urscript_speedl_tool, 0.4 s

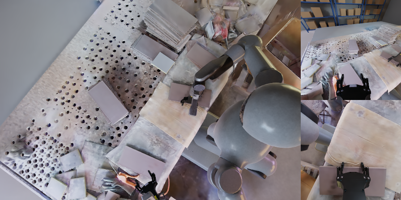R 252 1216 201, -6 94 -34, -98 0 19, 69. L -31 988 -202, -45 60 66, 82 -1 57, 69. Camera 1281, 0 98 19, 100 0 0

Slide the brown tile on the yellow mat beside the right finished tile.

speedl(in_tool([-0.055, 0.011, -0.018, -0.04, 0.00, 0.14]), a=5) # right
rq_move(0) # right
speedl(in_tool([0.000, 0.000, 0.000, 0.00, 0.00, 0.00]), a=5) # left
rq_move(0) # left
